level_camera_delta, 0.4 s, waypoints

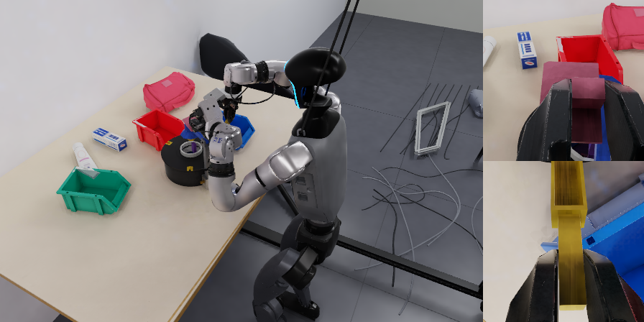R -40 732 1105, -13 99 -8, -54 0 84, 12. L -131 634 951, -65 17 75, 76 0 65, 17. Camera 881, 0 64 77, 100 0 0

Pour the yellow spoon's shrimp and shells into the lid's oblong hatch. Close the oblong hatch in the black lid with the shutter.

R506493506493502511488 L508514540492503495483
